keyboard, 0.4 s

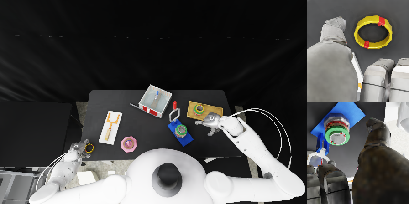R 323 1057 337, 0 100 1, 66 0 -75, 85, tips -53 -54 197, -50 -152 196, -18 -80 94, 2 -80 88, 23 -81 82. L -485 1250 238, 0 100 0, -31 0 95, 83, tips -52 55 197, -52 154 196, -17 77 97, 3 78 91, 24 78 85. Camera 1295, -1 90 45, 100 1 0

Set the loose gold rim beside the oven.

L> a6 f16 w12 x1
